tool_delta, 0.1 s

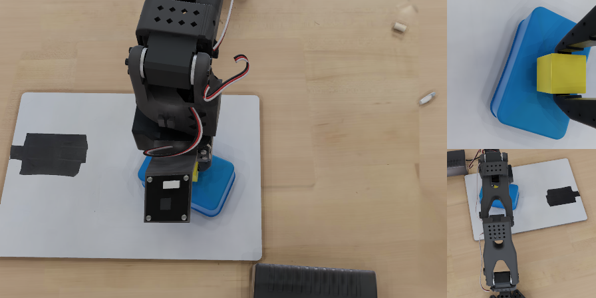R -35 381 109, -4 99 -16, -100 -3 6, 23. Camera 446, 0 95 31, 100 0 0

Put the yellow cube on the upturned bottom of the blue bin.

R500501505500502500487
